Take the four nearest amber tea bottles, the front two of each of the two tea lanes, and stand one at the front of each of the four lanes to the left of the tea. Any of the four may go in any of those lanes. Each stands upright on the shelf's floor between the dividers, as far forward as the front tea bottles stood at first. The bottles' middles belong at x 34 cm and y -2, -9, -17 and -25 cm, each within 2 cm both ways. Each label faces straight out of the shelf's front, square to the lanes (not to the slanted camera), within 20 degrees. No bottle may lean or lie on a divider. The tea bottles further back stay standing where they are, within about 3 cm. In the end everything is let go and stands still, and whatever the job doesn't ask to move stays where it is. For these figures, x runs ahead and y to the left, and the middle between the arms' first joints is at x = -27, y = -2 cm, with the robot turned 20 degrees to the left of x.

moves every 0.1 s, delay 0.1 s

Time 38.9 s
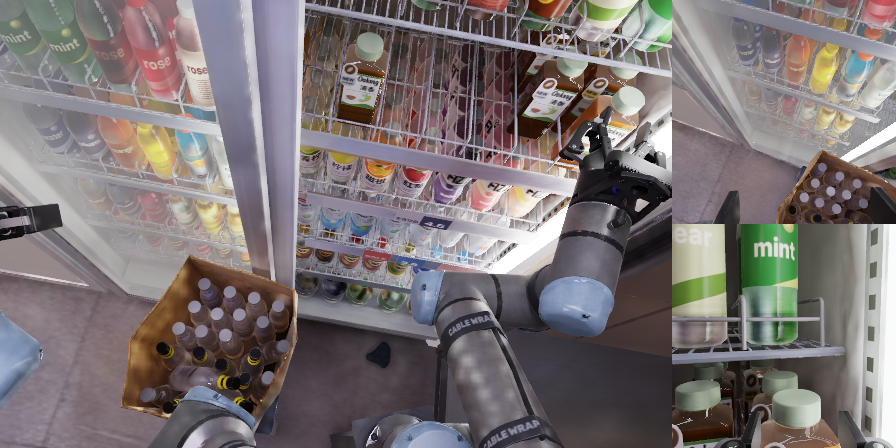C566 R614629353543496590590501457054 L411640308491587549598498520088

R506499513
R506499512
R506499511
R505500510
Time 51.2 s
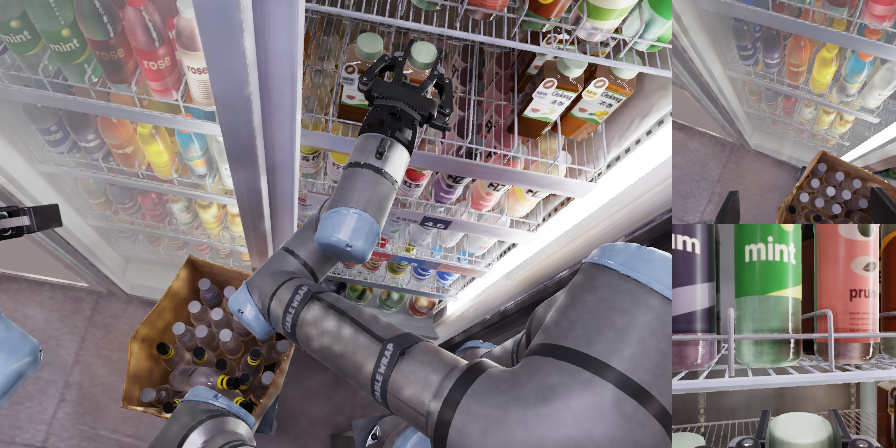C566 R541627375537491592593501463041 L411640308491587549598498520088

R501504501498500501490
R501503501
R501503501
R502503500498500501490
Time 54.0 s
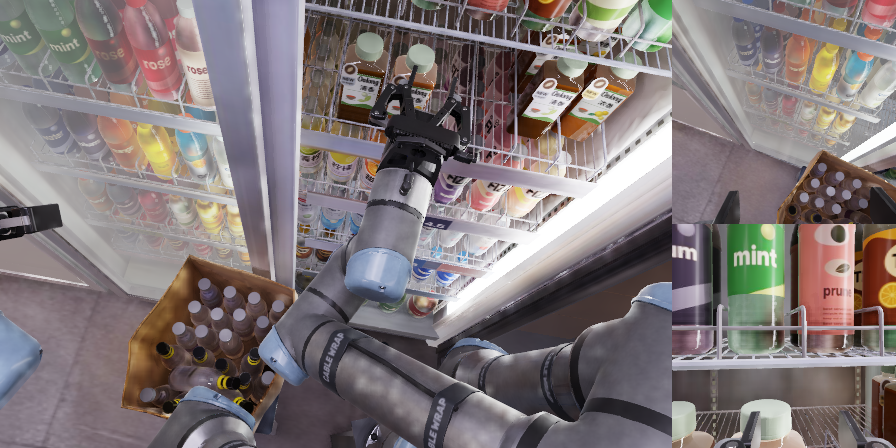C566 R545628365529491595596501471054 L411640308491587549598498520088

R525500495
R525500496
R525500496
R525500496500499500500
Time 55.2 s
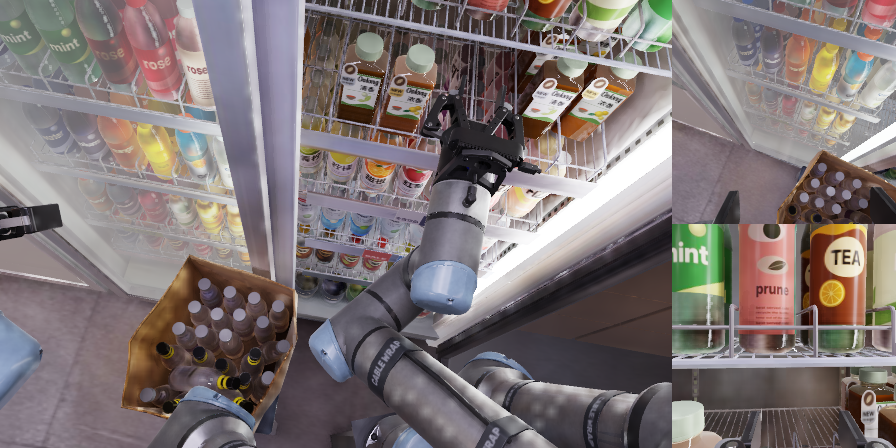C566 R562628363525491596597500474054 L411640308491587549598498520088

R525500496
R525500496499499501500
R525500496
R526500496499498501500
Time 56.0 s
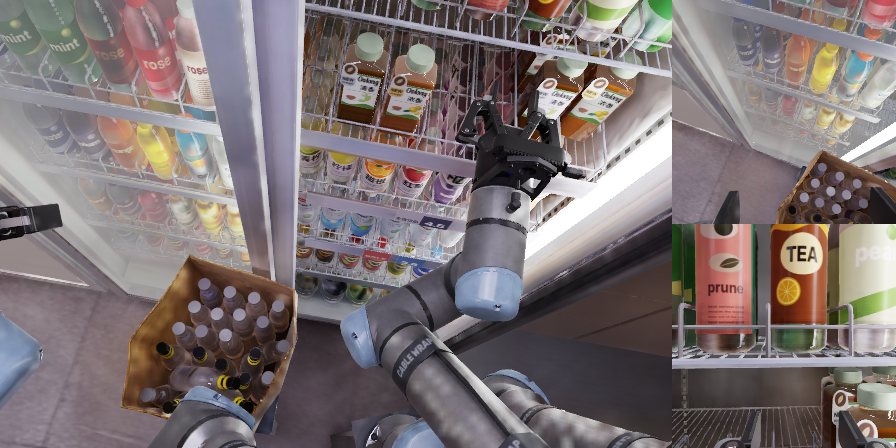C566 R574628361523492597597500477054 L411640308491587549598498520088

R525501497
R525501497498499501500
R525500497498499501500
R525500497498499501500
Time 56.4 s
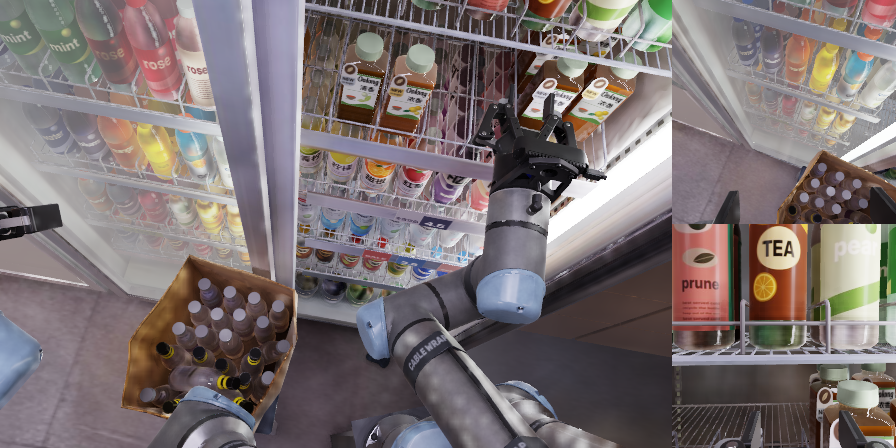C566 R580629361522494597597501478054 L411640308491587549598498520088

R524499497498499501500
R519499498
R517499498498499500500
R516499498
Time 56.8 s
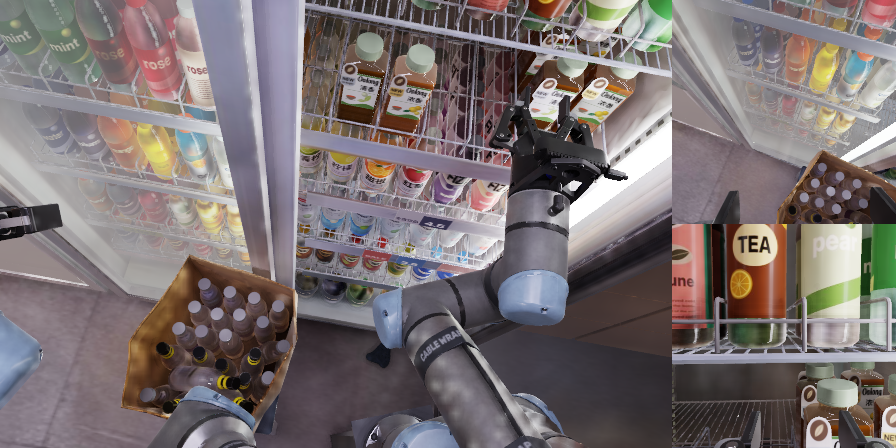C566 R585629360522496598598501478054 L411640308491587549598498520088

R515500499498499500500
R515500499
R514501499498499501500
R513501499
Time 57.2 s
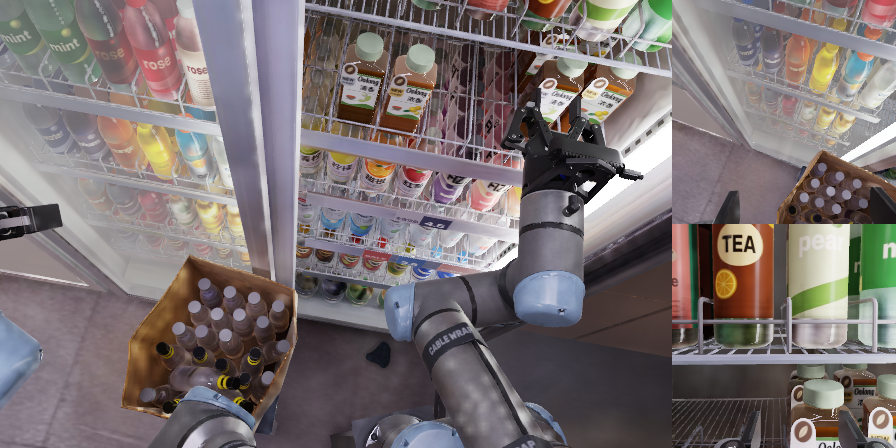C566 R589629360521497598598500479054 L411640308491587549598498520088

R512501499
R510501500498499501500
R509501500
R508501500
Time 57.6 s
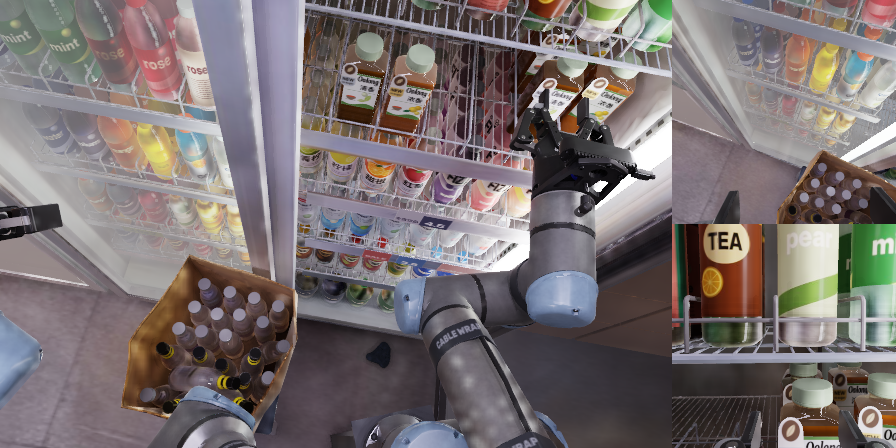C566 R592629360520499598598501480054 L411640308491587549598498520088

R508501500
R507501500
R507501500
R506501500499500500500
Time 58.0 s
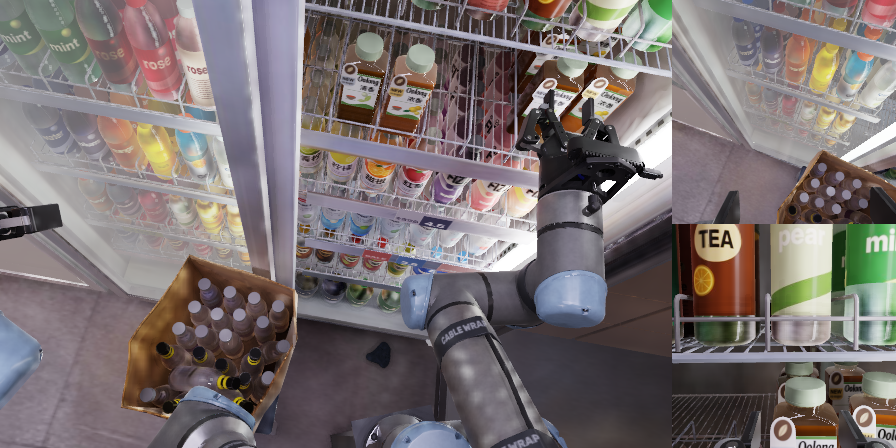C566 R594629360520500598598501480054 L411640308491587549598498520088

R505500500
R505500499
R504500499
R504500499
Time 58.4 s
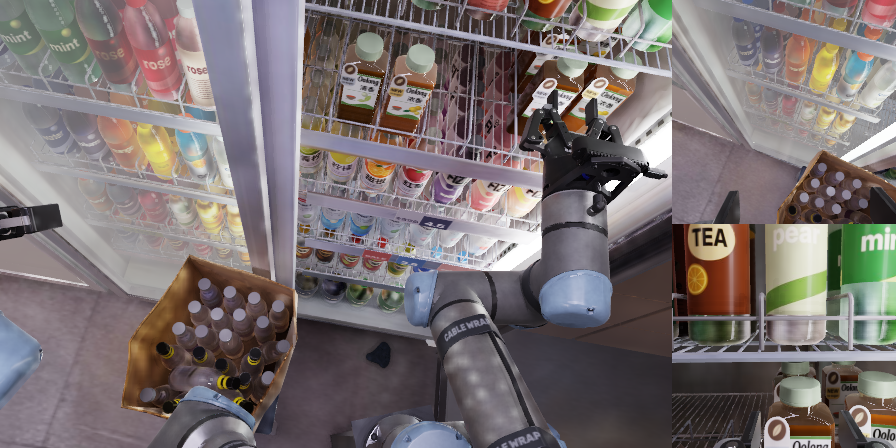C566 R595629360520500598598500480054 L411640308491587549598498520088

R504501500499500500500
R504501500
R505501500
R505501500
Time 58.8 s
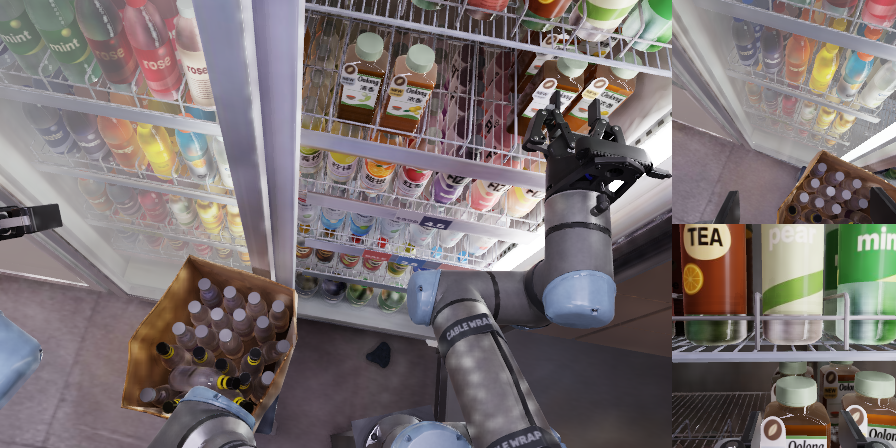C566 R596629359520500598598500480054 L411640308491587549598498520088

R505500500499500501500
R504500500
R503500500
hold
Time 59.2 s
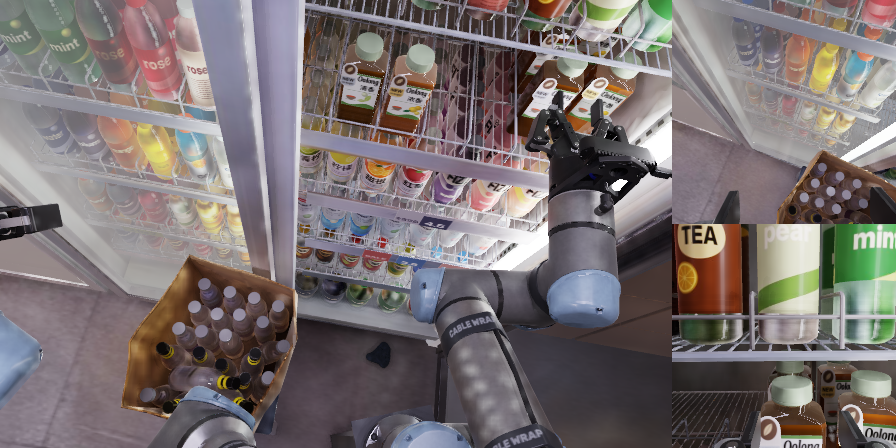C566 R597629359520501598598500480054 L411640308491587549598498520088

hold
hold
hold
hold
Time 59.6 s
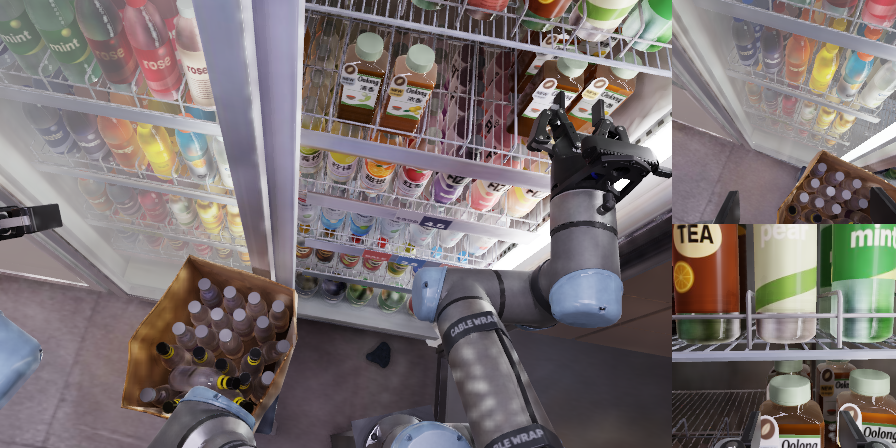C566 R598629360520502598598501480054 L411640308491587549598498520088

hold
R500500505501500499500
R500500511502501499500
R500500517503502499500
R500501522504502499500
R500501524504502499500
R501501524504502499500
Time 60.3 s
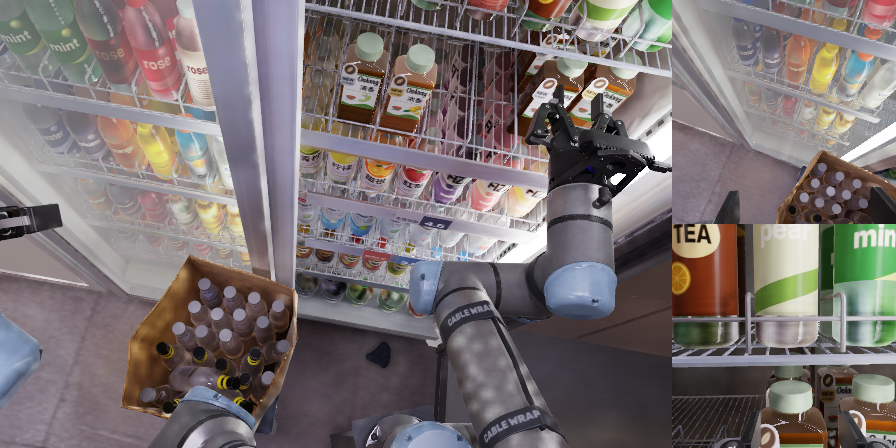C566 R598629363521499598598501479054 L411640308491587549598498520088

R501501519503502499500
R501501518502502499500
R501501517
R501501516
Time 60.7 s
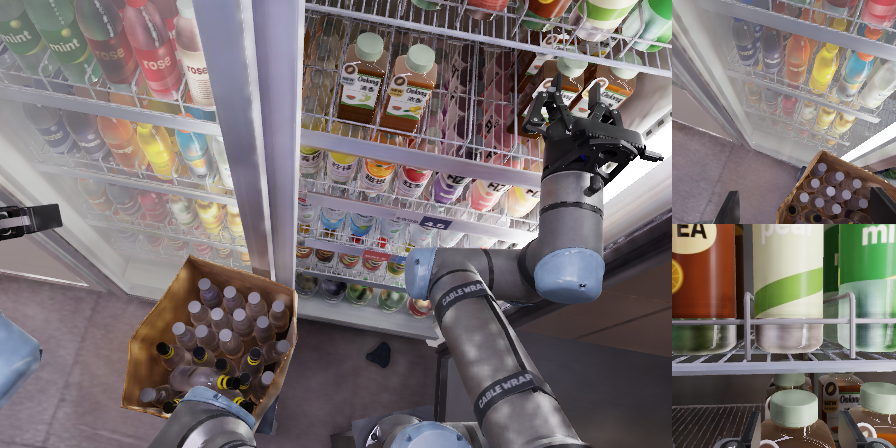C566 R598629368523496597597501477054 L411640308491587549598498520088

R502501516501501499500
R502501514
R502501513
R502501512
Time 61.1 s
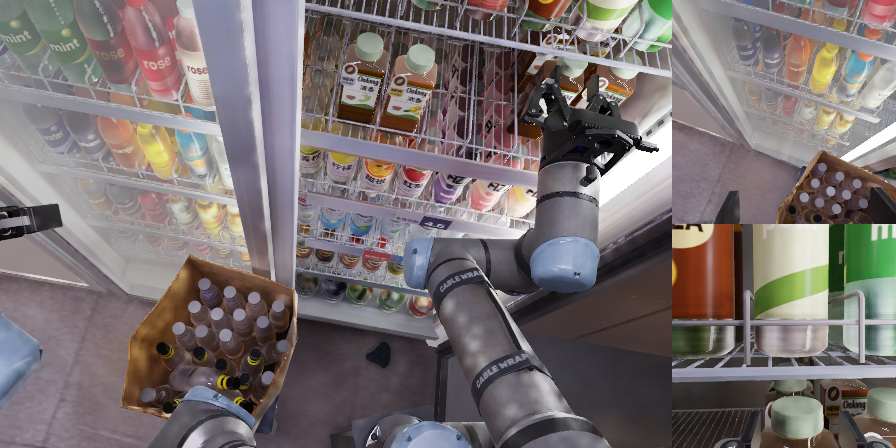C566 R598629371523495597597501477054 L411640308491587549598498520088

R502501511
R502501511
R502501510
R502502509
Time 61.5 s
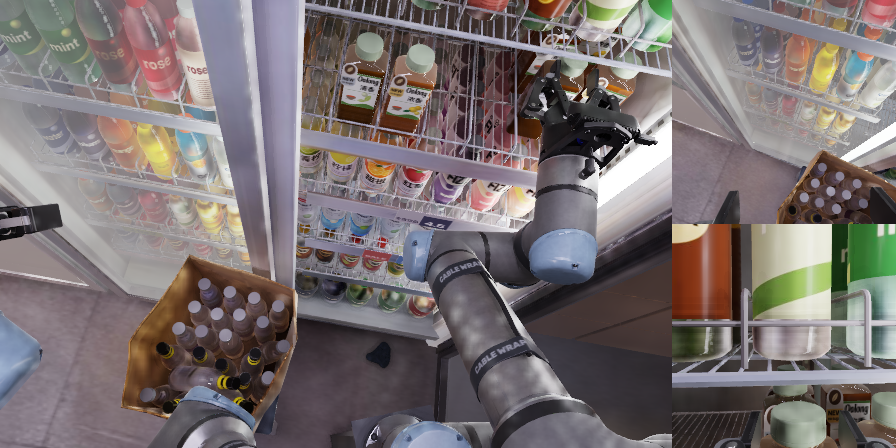C566 R599629374524495597597501476054 L411640308491587549598498520088

R502502508
R502502507
R501501507
R501501506
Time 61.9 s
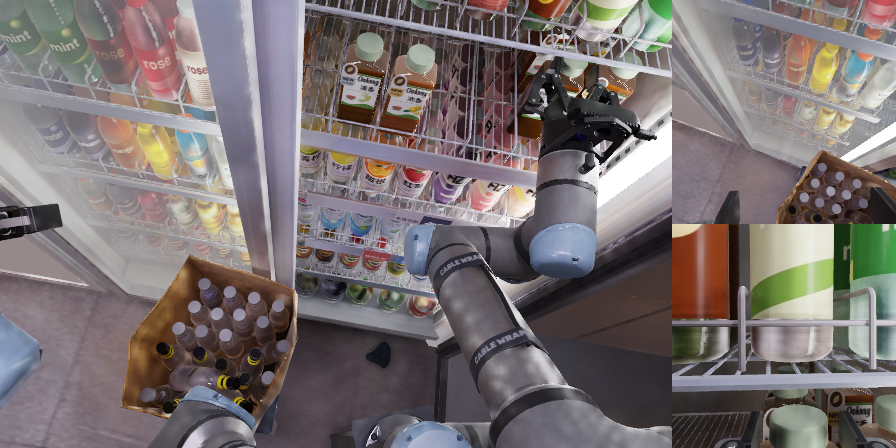C566 R599629376524495597597501476054 L411640308491587549598498520088

R501501506
R501501505
R501502505
R501502505
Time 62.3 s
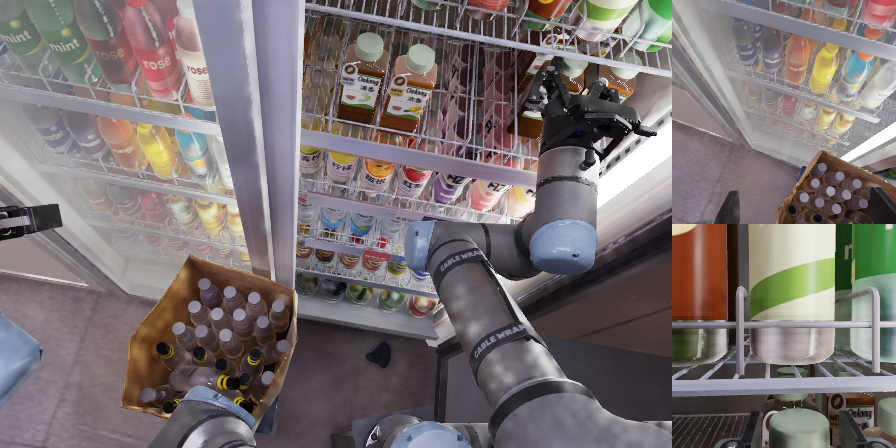C566 R600628377524495597597501476054 L411640308491587549598498520088

R501502505
R501502505
R501502505
R501502505
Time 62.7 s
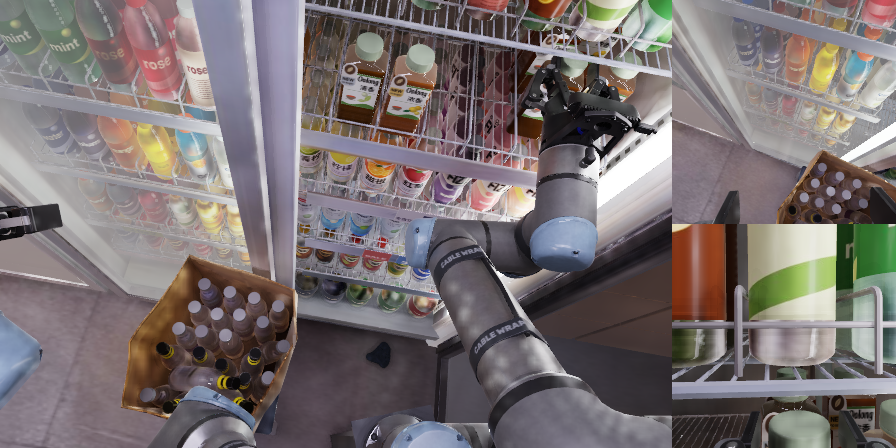C566 R600628378524495597597501476054 L411640308491587549598498520088

R501502505
R501501504500500500460
R501501504500500500460
R500501503500500500460
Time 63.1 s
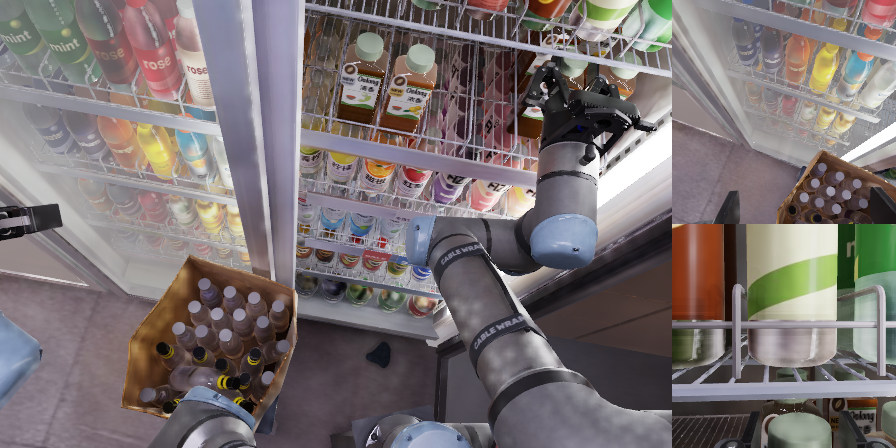C566 R600628379524495597597501476054 L411640308491587549598498520088

R500502502
R500502502500500500460
R500502501500500500460
R500502501500500500460
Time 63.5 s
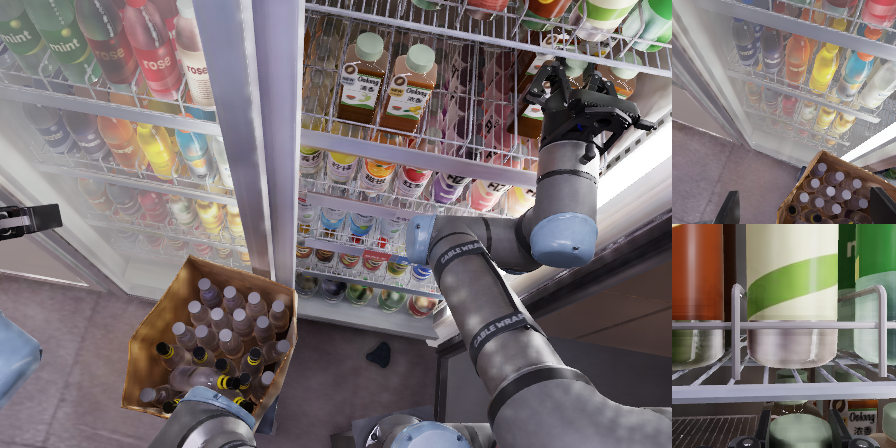C566 R600628379524495597597501476041 L411640308491587549598498520088

R500502501500500500460
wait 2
R500498497
R499494493499499500490
R499494487500498500490
R498493481500497500490
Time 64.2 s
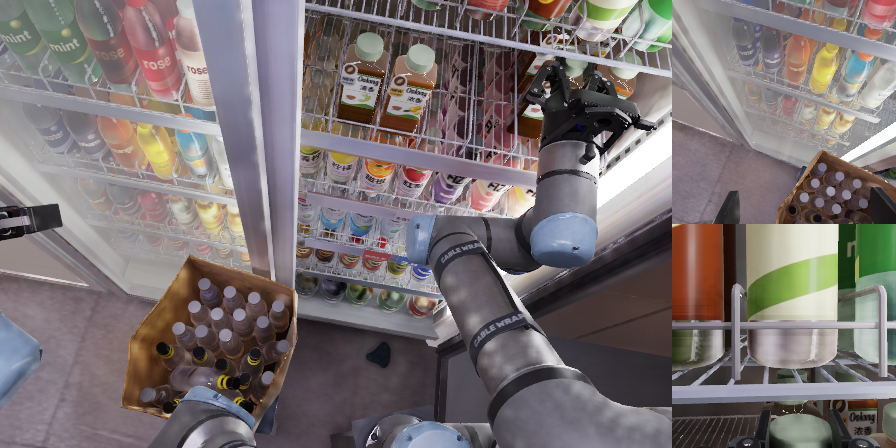C566 R600628379523495597597501477041 L411640308491587549598498520088

R498494478501496500490
R498495476501496500490
R498495476502497499490
R497495475503498499490
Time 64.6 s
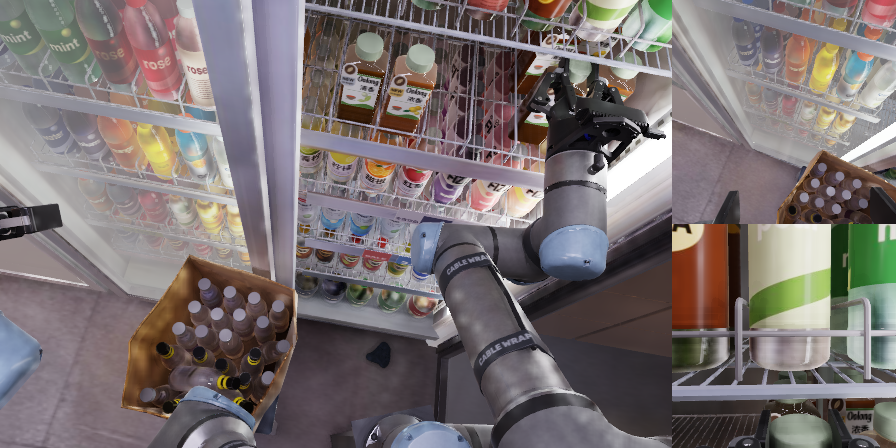C566 R600627374521495598598501480041 L411640308491587549598498520088

R497492476505499499490
R497490476506499499490
R497487477507500499490
R497485478507500499490
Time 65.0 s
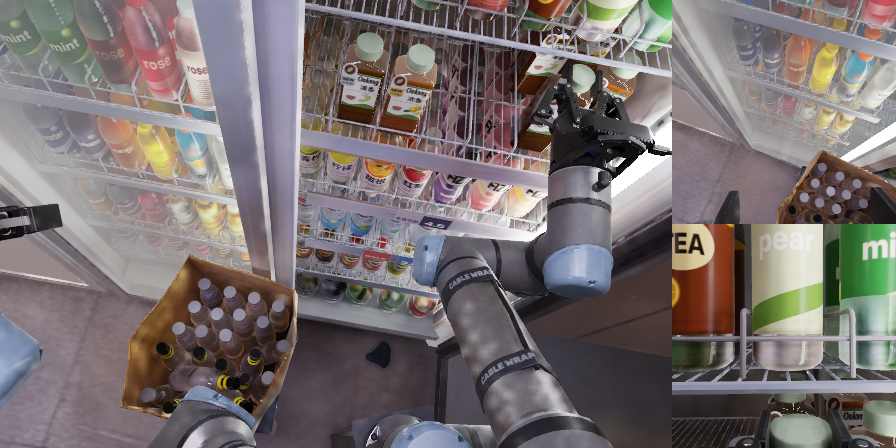C566 R599626369519491598598501481041 L411640308491587549598498520088

R497482482507500499490
R497480485505500499490
R498475487504500499490
R498471489
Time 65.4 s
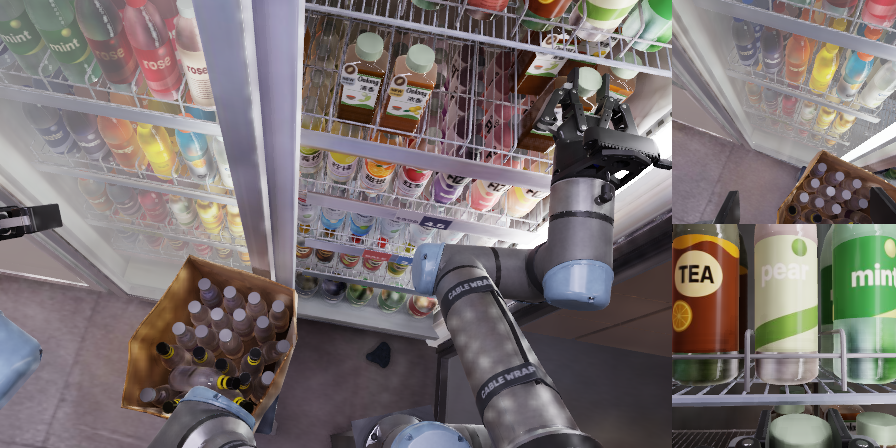C566 R598622364519486597598501481041 L411640308491587549598498520088

R498470489
R498469489
R498477491
R499484493
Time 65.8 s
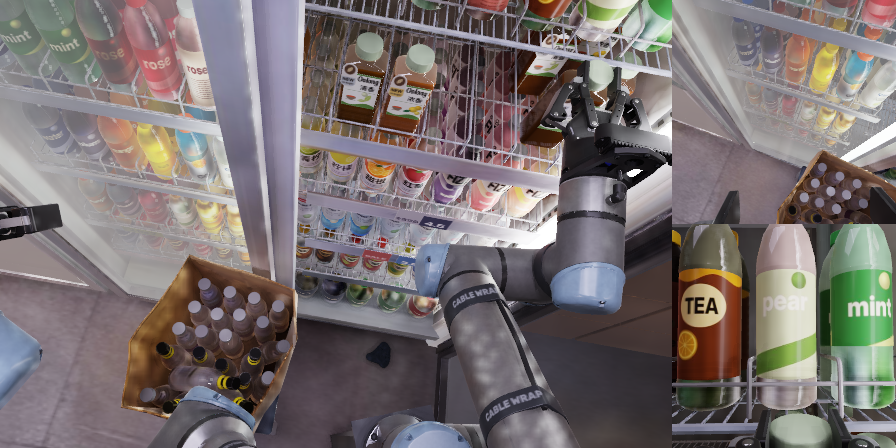C566 R598615362519485597598501481040 L411640308491587549598498520088

R499490496
R500494498
R500496499
R500497499
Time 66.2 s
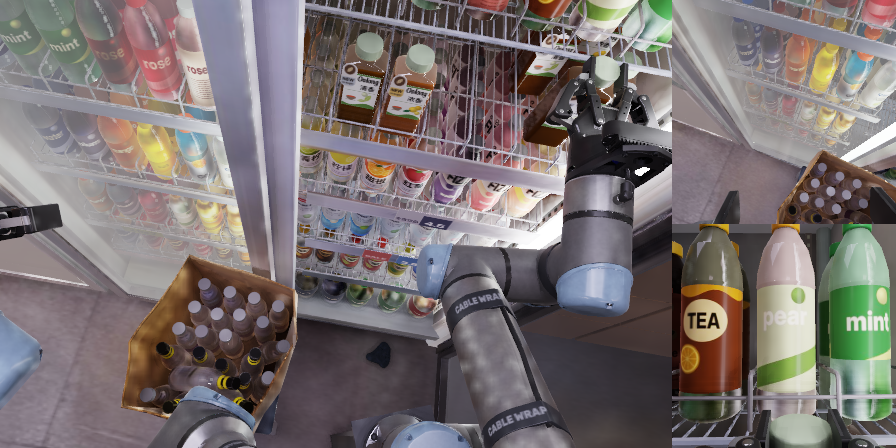C566 R598613361519485597598501481040 L411640308491587549598498520088

R500497499
R500498499
R494498500
R488498501
R482499502
R478500502
R476500502
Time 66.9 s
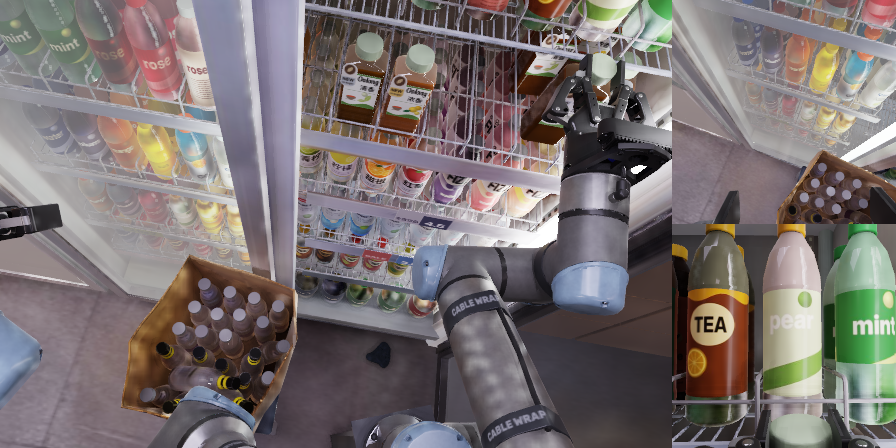C566 R596612361519484597598501481040 L411640308491587549598498520088

R476500503
R476500503
R476500503
R476500503
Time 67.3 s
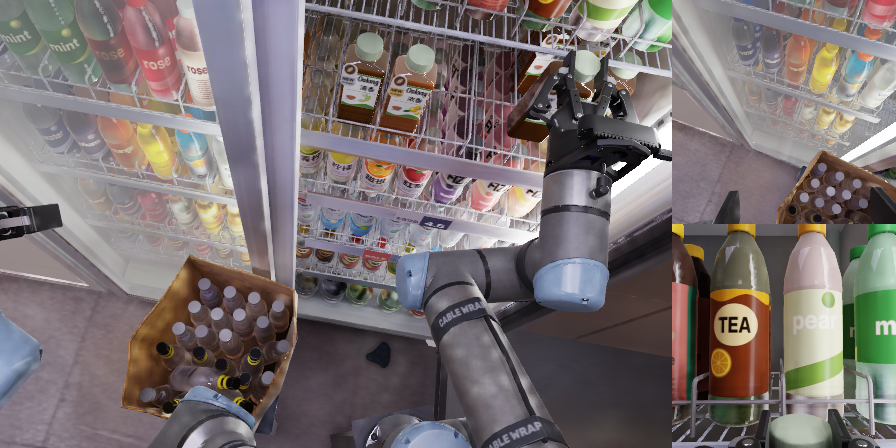C566 R590612362519484597598501481040 L411640308491587549598498520088

R476501503
R476501503
R475501503
R475500502
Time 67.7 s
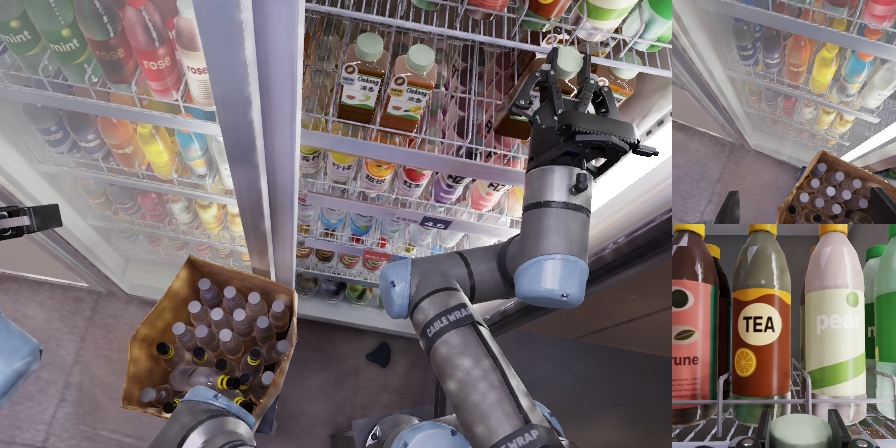C566 R584612363519484597598501481040 L411640308491587549598498520088

R475500502
R475500502
R476500503
R476500503
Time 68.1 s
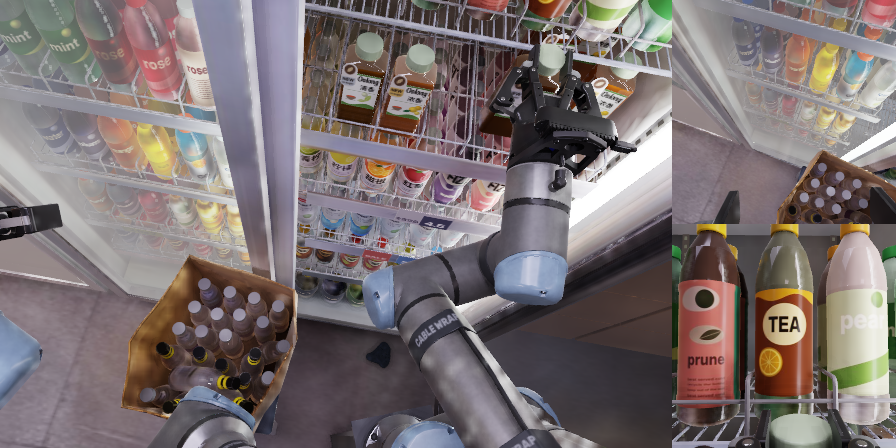C566 R578612364519484597598501481040 L411640308491587549598498520088

R476500503
R476500503
R476500503
R476500503
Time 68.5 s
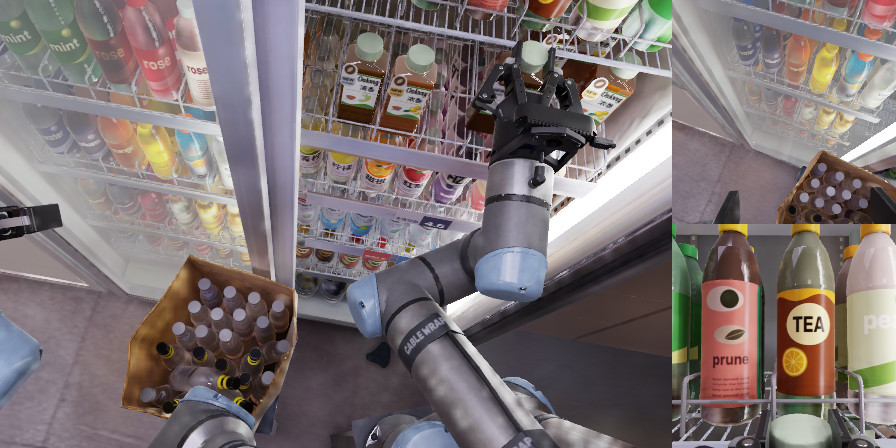C566 R572612365519484597598501481040 L411640308491587549598498520088

R475500503
R475500504
R475500504
R476502505
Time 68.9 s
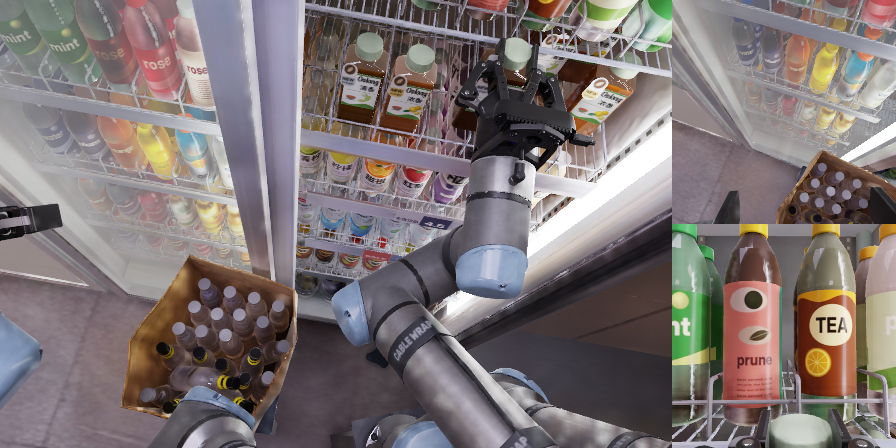C566 R567612365519484597598501481040 L411640308491587549598498520088

R477503506
R482508508
R486512510
R492517511
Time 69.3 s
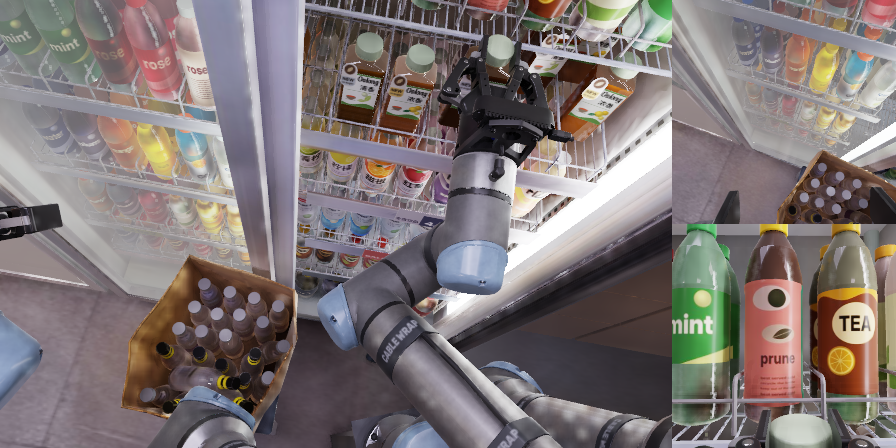C566 R561613367519484597598501481040 L411640308491587549598498520088

R495519510
R498516508
R499517506
R500517505499500500490
